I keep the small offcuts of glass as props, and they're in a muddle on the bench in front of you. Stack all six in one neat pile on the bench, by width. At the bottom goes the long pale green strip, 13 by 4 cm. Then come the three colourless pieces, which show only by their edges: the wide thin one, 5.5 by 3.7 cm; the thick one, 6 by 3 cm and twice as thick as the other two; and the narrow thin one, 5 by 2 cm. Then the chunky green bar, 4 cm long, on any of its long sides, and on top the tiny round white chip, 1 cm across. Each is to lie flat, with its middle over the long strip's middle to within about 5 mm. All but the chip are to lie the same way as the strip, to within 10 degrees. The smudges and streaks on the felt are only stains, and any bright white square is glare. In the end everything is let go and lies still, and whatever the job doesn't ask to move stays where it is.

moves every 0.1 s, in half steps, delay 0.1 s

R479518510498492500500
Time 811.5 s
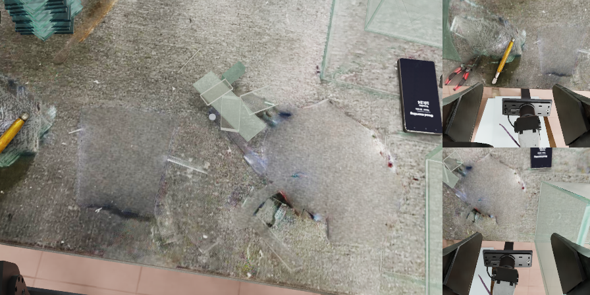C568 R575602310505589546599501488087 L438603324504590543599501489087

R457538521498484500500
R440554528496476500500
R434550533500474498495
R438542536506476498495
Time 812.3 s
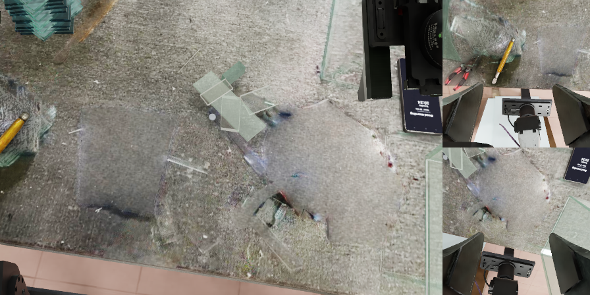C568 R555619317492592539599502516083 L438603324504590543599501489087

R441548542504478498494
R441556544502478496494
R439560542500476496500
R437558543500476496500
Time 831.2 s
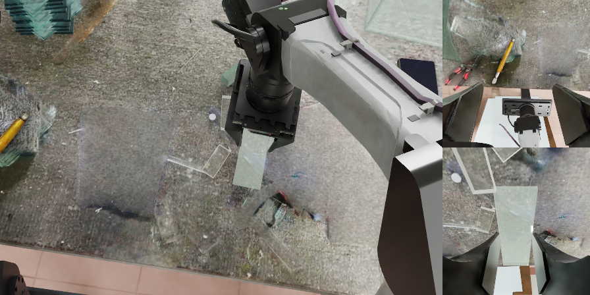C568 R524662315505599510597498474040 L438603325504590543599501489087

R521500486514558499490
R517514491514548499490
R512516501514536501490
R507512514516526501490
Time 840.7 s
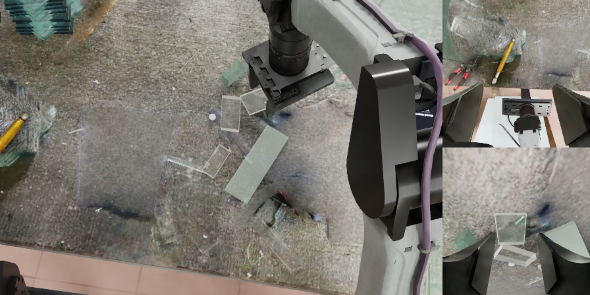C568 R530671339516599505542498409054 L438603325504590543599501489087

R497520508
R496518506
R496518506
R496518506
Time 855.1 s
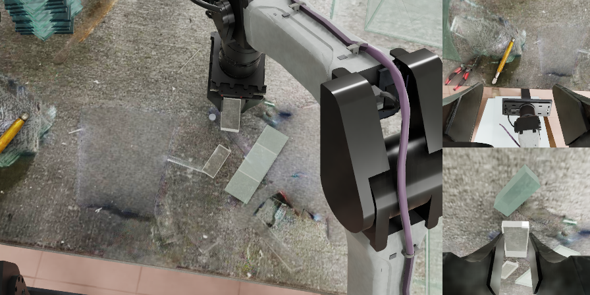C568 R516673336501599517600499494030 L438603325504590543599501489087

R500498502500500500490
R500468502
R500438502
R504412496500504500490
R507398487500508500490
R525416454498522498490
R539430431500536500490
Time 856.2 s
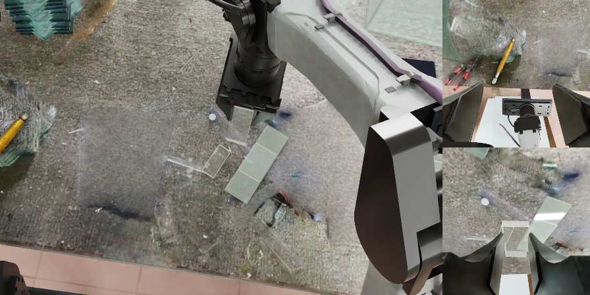C568 R521661322503599513596500472030 L438603325504590543599501489087

R547476459508544495490
R540492471510538495490
R535506479510534495490
R535510483510528495490
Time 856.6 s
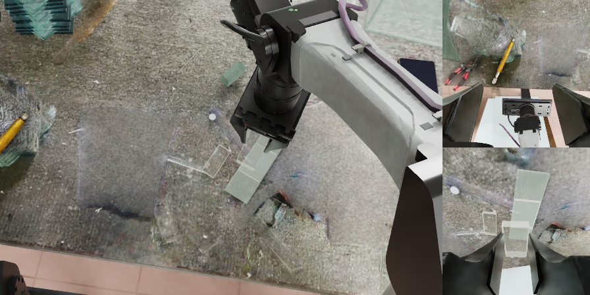C568 R525662314507599510589498455030 L438603325504590543599501489087

R526510502512520497490
R517504519516514499490
R514504523516510499490
R513504519514508497490
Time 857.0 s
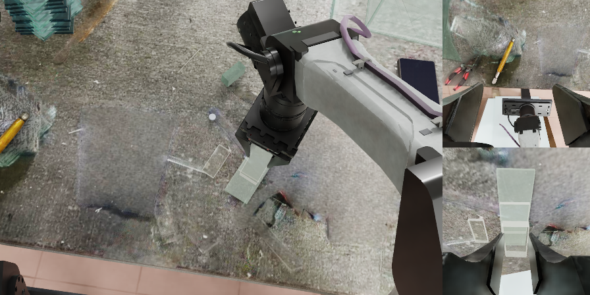C568 R527667313507599510586498449030 L438603325504590543599501489087

R513502517510506495490
R515504515510506495490
R515508513508506495490
R517512511506504496490
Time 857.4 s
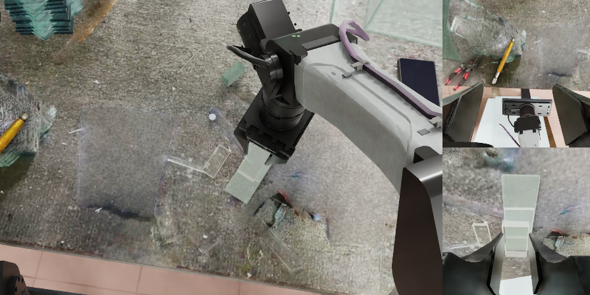C568 R526668314507599512586501449030 L438603325504590543599501489087

R517512509504504494490
R517512509504504494490
R519510507504504494490
R518506505504504494490
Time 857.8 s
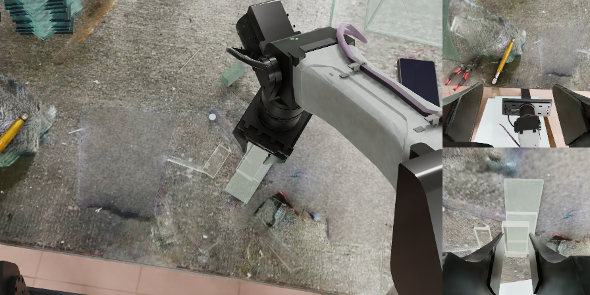C568 R526669315506599513586501449030 L438603325504590543599501489087

R518504505504504494490
R518502505504504494490
R518502505504504494490
R516500503502504494490
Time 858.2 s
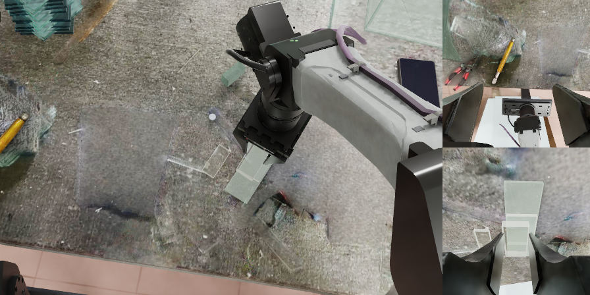C568 R526669315507599513586501448030 L438603325504590543599501489087

R512498503
R506498502
hold
hold
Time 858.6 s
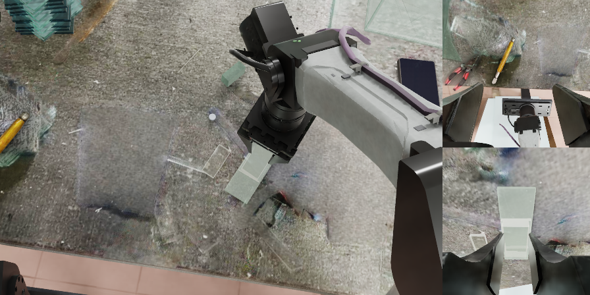C568 R528670315510599514585499447030 L438603325504590543599501489087

hold
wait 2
R500500500
R500500500500500500515
R500500500500500500515
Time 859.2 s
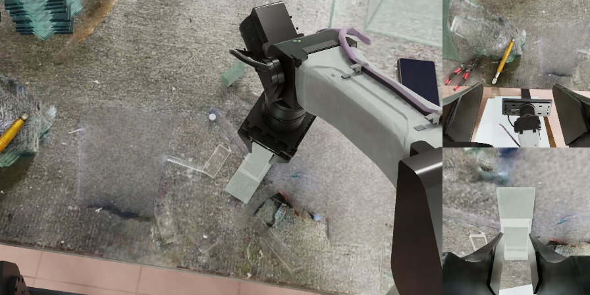C568 R528670315510599514585499447031 L438603325504590543599501489087

R500500500500500500512
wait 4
R500470500
R500440500
R478424498
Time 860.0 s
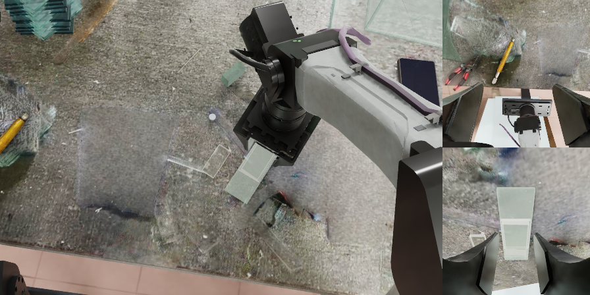C568 R528669315510599513585498447044 L438603325504590543599501489087

R456414497
R435438489500498502500
R426464477
R434484477
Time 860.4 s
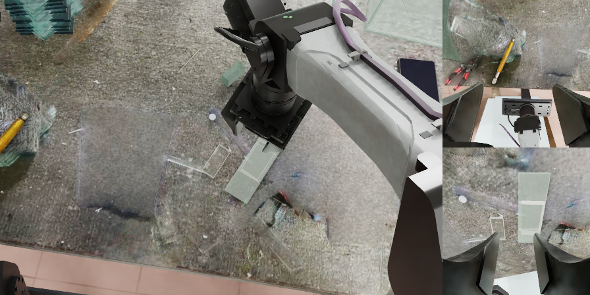C568 R520660317508598517585502448044 L438603325504590543599501489087

R449494482
R465510488496502496495
R479522491496502496495
R487526493496502496500
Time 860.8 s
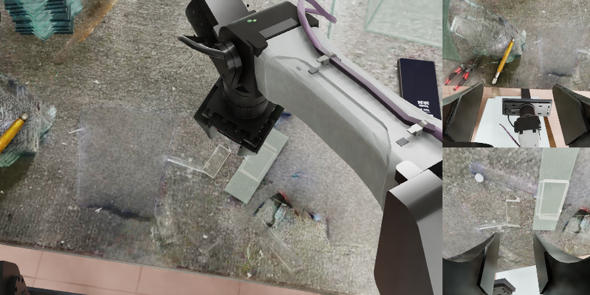C568 R513659315508598516585502448040 L438603325504590543599501489087

R490526495
R490530495
R488532495
R488532497
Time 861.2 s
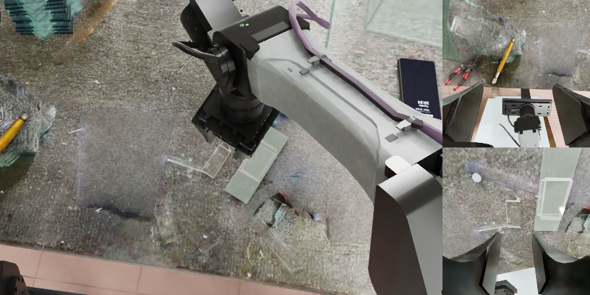C568 R513662314509599515584501446039 L438603325504590543599501489087

R488530499
R488524501
R490518501
R492516499
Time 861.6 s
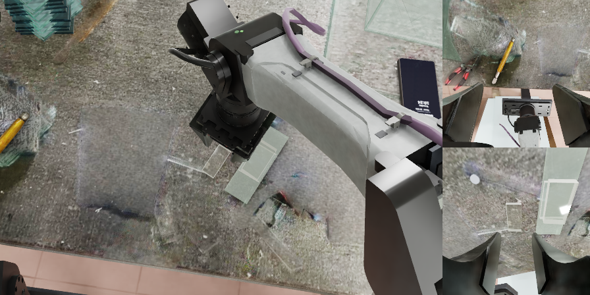C568 R512664314509599515584501446039 L438603325504590543599501489087

R492514499
R494514496
R494514496
R494512496
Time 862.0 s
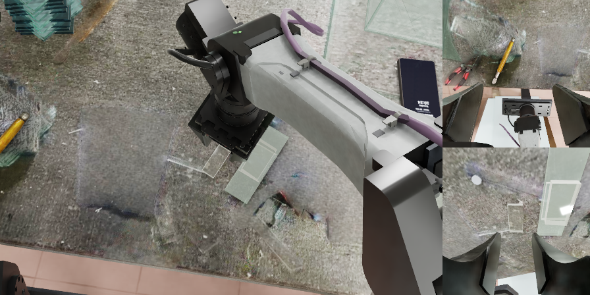C568 R512665314509598515585501447039 L438603325504590543599501489087

R498508498
hold
hold
hold
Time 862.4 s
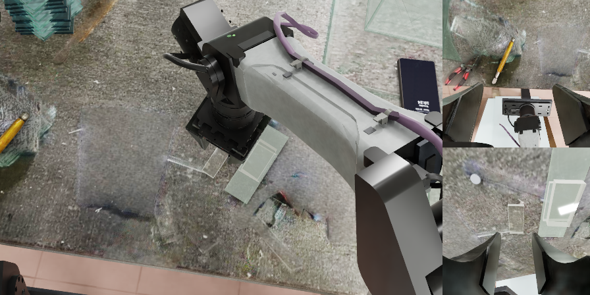C568 R511666314509598515585500447039 L438603325504590543599501489087

hold
R500512500
R502522500
R502528500
R500526502
R498518504502498502500
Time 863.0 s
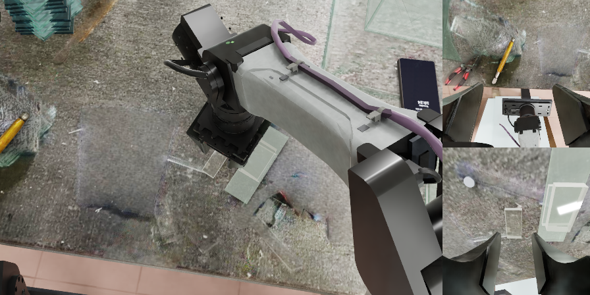C568 R512670313510599514585499447039 L438603325504590543599501489087

R498516506
R498516504
R498514504
R498512504
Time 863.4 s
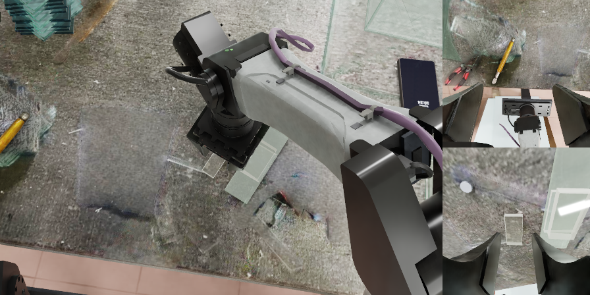C568 R512672313509599514585500447039 L438603325504590543599501489087

R498512504
R500508504
R500506502
hold
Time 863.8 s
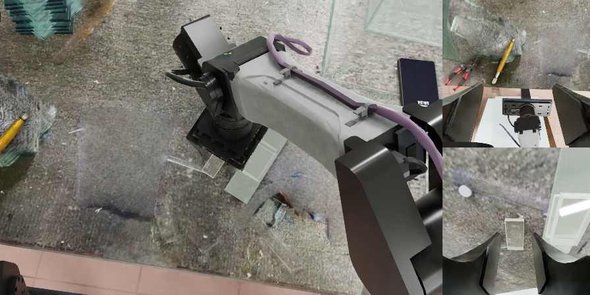C568 R511674314509598515585500447039 L438603325504590543599501489087

hold
hold
hold
R502500500498498500471
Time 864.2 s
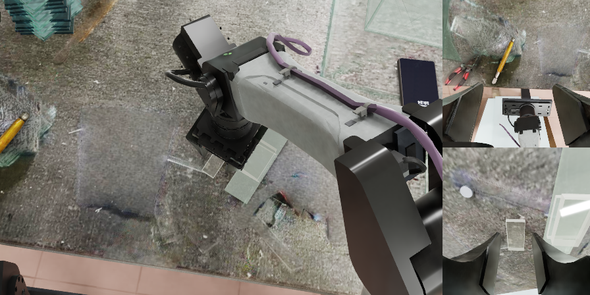C568 R511674314509598515585500447039 L438603325504590543599501489087

R502500500498498500471
R500500500498498500482
R498500498498498500490
R498500498498498500490
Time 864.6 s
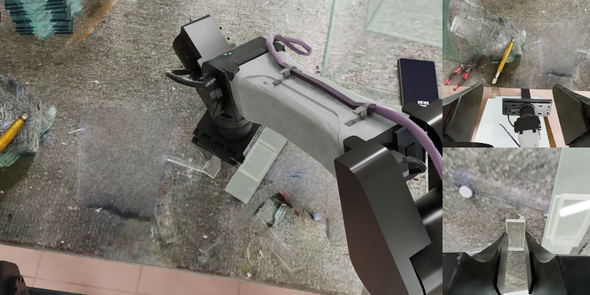C568 R511674314509598515585500447021 L438603325504590543599501489087

R500500500498498500490
R500470500
R498440500
R500412498
R504396494
R537412483498502500490
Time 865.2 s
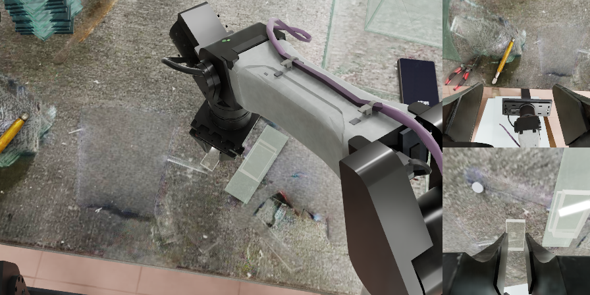C568 R510667316509598515586500448021 L438603325504590543599501489087

R568426475
R578440474500504502490
R580466472
R566486473500500502490
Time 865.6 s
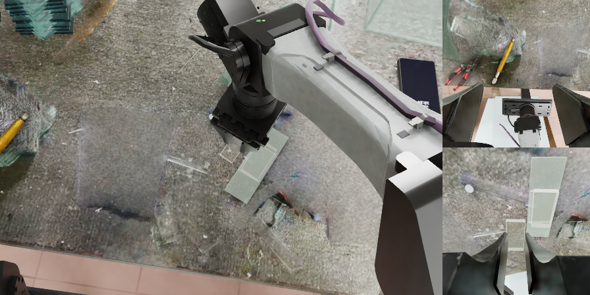C568 R521661315510598515584500446021 L438603325504590543599501489087

R556496476
R531488490504498504490
R508490505509498507490
R493496511511498509490
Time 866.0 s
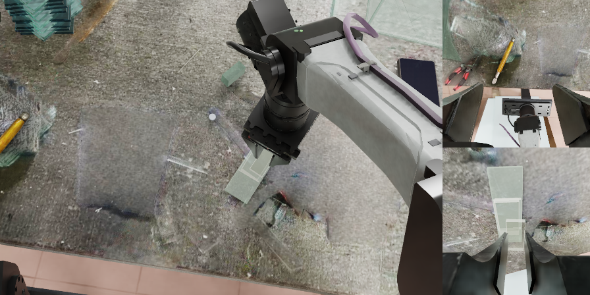C568 R529663312513599510584495446021 L438603325504590543599501489087

R491502511511500507490
R490504507509500507490
R491500509509500507490
R490504507507500508490
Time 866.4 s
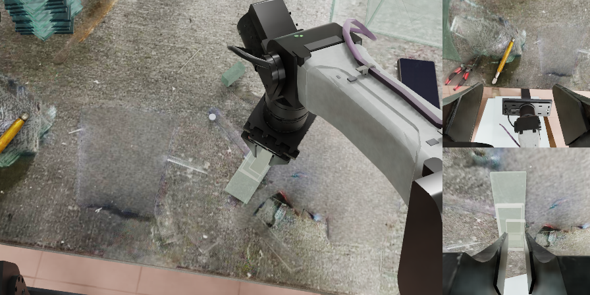C568 R528665313512599512584497446021 L438603325504590543599501489087

R490506507506500506490
R490508505504500506490
R492508505504500506490
R492508505
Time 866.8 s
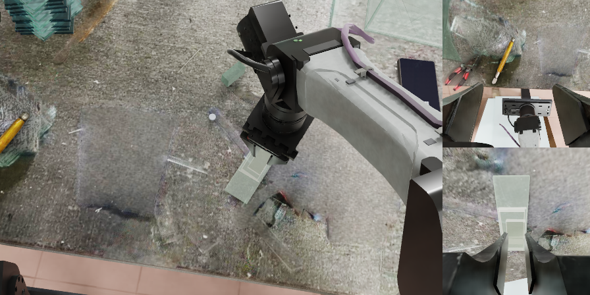C568 R528667313511598514584498446021 L438603325504590543599501489087

R494504502
R492500503
R494498500
R494498498
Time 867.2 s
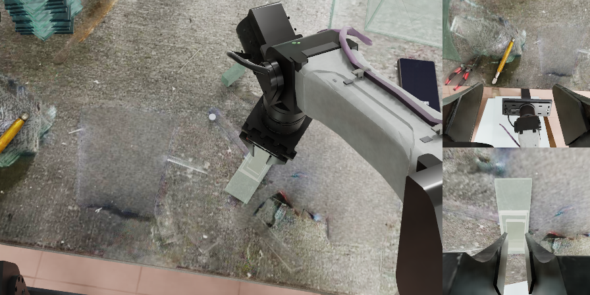C568 R528668314511598515584499446021 L438603325504590543599501489087

R494498498
R494498498
R496496500
R496494502
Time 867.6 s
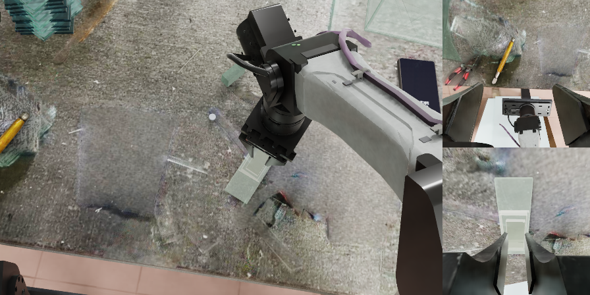C568 R527668313510598514584499446021 L438603325504590543599501489087

R498494502
R498494502
R500494502
R500494502
R500494502
R500494502
R500494502
R500494502
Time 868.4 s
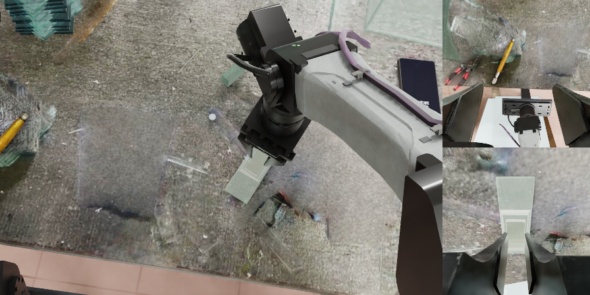C568 R527668313509599514584500447021 L438603325504590543599501489087

R500496500
hold
hold
hold
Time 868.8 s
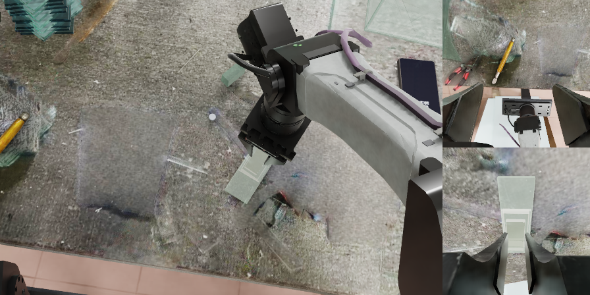C568 R527667314509598515584501447021 L438603325504590543599501489087

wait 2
R500504500
R500504500500500500515
R500502500500500500515
R500502500500500500512
hold
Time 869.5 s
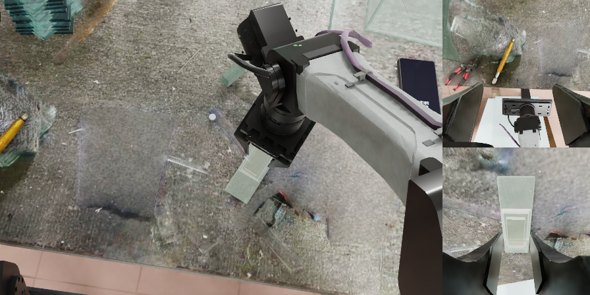C568 R527668314509598515584501447035 L438603325504590543599501489087

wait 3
R500472500
R500442500
R494428525502504498500
R487424549504508496500
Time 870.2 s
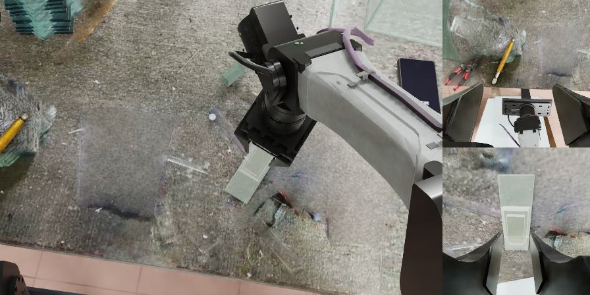C568 R526663315508598517584502447035 L438603325504590543599501489087

R487452565503514492500
R489488567497518486500
R496518562493520482500
R499522566493520480500
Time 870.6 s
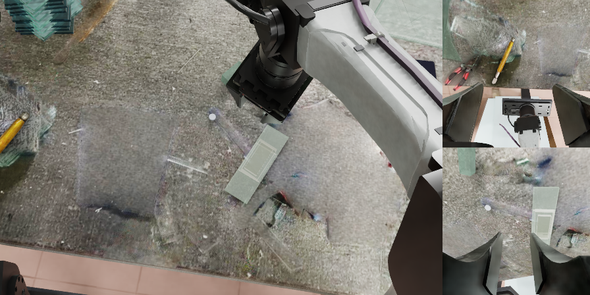C568 R522655329508597523581507442035 L438603325504590543599501489087

R495514573499520482500
R493510575501520482500
R495516571501520482500
R496524560497520482500
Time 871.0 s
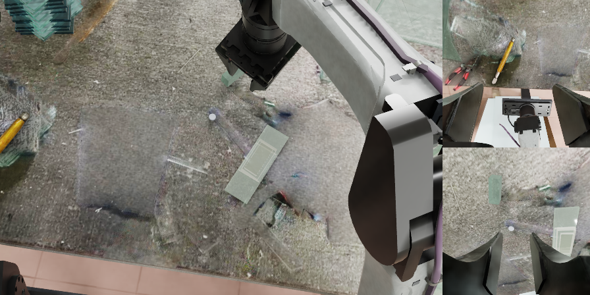C568 R519655343513596526576507435035 L438603325504590543599501489087

R498528550495518482500
R501528536495514482500
R505538516493510482500
R506544502491506485500
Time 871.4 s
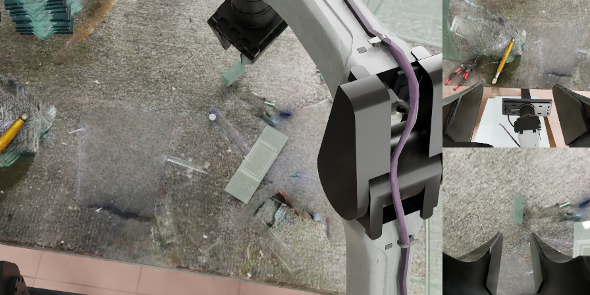C568 R518656352518595527572506431035 L438603325504590543599501489087

R508548495491506487500
R508548497493504488500
R506546500493504488500
R506550500493504488500
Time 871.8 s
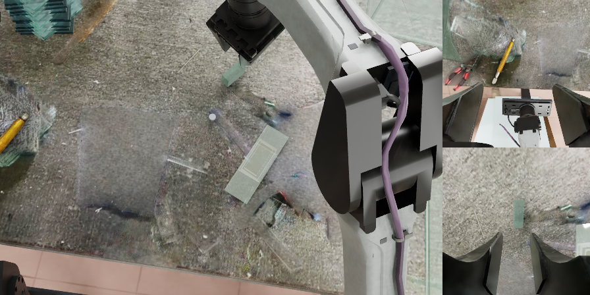C568 R518658351519595525571504430035 L438603325504590543599501489087

R504552502495504488500
R504554502495502488500
R504550502495502488500
R504544502495502490500
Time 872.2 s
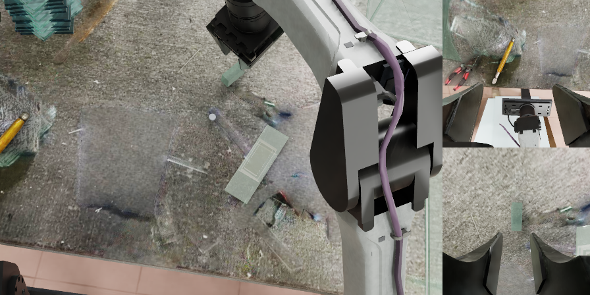C568 R518661351520595525571503429035 L438603325504590543599501489087

R504540502495502490500
R504538500495502490500
R504538500495502490500
R504536500495502490500
